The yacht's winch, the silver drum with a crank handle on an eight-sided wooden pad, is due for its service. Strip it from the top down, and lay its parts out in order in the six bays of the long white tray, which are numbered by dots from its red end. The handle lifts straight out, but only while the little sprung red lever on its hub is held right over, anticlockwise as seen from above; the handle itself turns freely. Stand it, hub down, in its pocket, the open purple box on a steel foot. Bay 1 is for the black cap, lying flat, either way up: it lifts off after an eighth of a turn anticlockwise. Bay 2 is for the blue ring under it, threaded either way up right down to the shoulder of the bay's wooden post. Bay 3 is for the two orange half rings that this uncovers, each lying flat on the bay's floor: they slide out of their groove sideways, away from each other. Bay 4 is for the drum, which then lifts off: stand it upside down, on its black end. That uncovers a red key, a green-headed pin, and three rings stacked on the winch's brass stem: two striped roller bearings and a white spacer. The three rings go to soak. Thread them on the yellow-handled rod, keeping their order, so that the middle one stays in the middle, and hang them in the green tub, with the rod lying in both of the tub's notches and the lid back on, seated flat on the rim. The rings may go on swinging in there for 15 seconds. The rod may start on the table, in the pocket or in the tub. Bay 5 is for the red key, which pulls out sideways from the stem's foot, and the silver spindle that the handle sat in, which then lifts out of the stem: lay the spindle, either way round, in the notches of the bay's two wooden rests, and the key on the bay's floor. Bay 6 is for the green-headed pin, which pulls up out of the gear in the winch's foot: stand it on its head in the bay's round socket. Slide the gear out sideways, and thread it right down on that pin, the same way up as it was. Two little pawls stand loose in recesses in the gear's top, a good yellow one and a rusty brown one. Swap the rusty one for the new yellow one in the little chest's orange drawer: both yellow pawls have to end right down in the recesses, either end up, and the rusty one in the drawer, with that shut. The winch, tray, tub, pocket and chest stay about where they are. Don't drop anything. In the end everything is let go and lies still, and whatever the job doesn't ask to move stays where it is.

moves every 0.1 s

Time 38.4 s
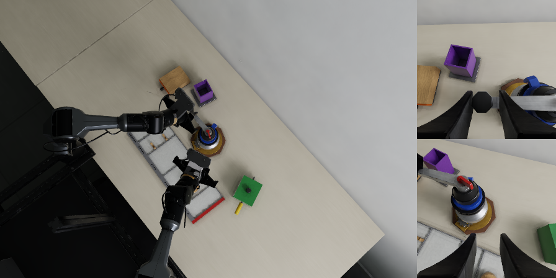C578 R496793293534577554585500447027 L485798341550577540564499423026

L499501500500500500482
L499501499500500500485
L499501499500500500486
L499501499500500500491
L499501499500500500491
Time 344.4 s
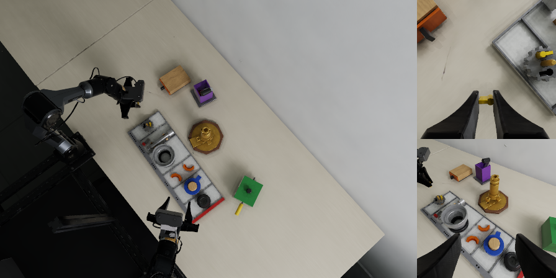C578 R475781258519557580597500477062 L429831356535594497495498400016

L510491462500487499500
L510491463500488498500
L509492467500489497500
L508493473500491497500
L506495478500492497500
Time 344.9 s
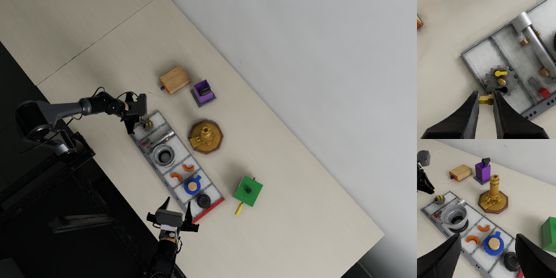C578 R475781258519557580597500477062 L433829341536593501509497400017

L505496482500494497500
L503496488501495498500
L501500494501497498500
L500504498502497499500
L499506500
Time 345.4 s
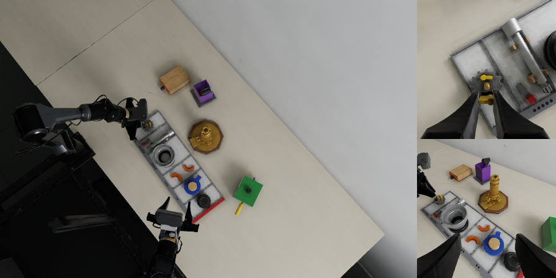C578 R475781258519557580597500477062 L435829336538593503514497401017

L499508499
L498510499501499501500
L498511499
L498508499
L498505500
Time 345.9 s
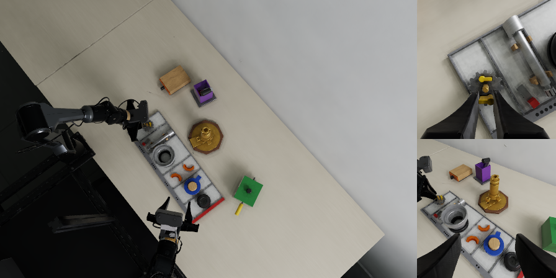C578 R475781258519557580597500477062 L435831336538593504514499401017

L498503500
L497503500
L498503500
L497503500
L498502500
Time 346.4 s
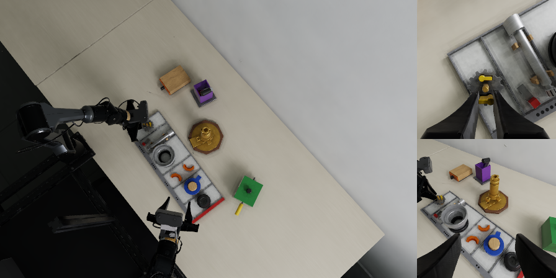C578 R475781258519557580597500477062 L435832336537593504515499401017

hold
hold
hold
L499501501
L499502502501499500500
L499503502
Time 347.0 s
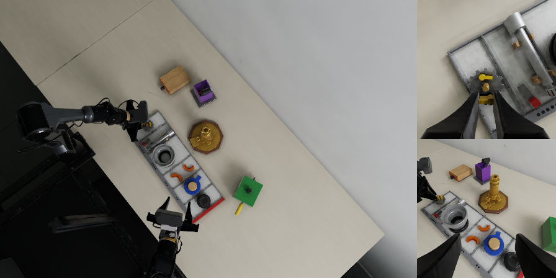C578 R475781258519557580597500477062 L434832336537593505516499401017

L500503501
L500503501
L500503500
L500503500
L501504500
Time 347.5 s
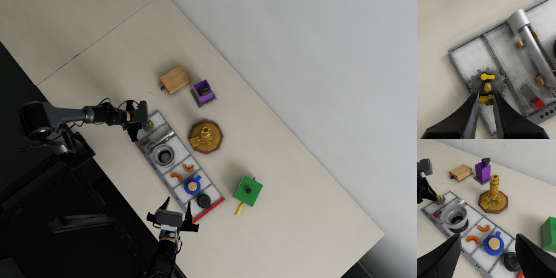C578 R475781258519557580597500477062 L434834337537593506517499401017

L501504500
L501504499
L500503499
L500503499
L500503500
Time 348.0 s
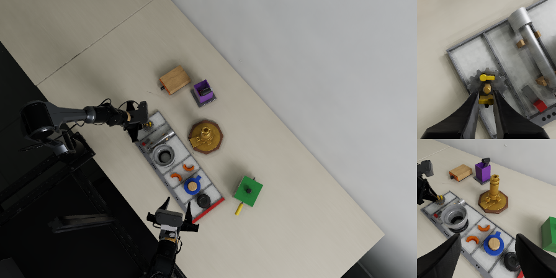C578 R475781258519557580597500477062 L434835337537593506517499401017

hold
hold
hold
hold
L500500500500501500514
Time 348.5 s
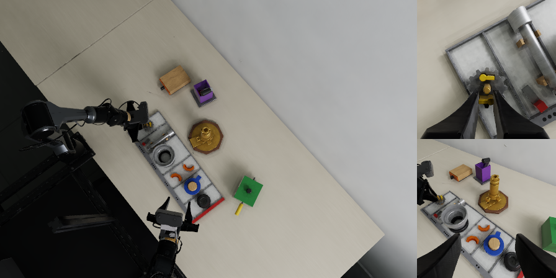C578 R475781258519557580597500477062 L434836336537593506516499401019

L500500500500501500510
hold
hold
hold
hold
L497480500
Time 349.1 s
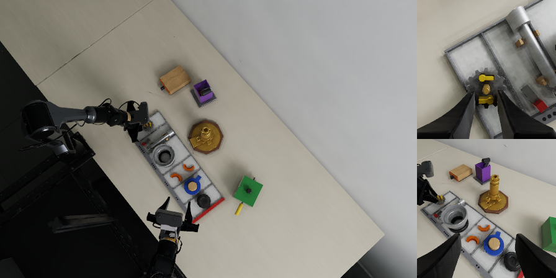C578 R475781258519557580597500477062 L434835336538593505516499401027

L494460500500500498500
L483448503501500493500
L472445506502500489500
L465448507503501486500
L461451504503501485500
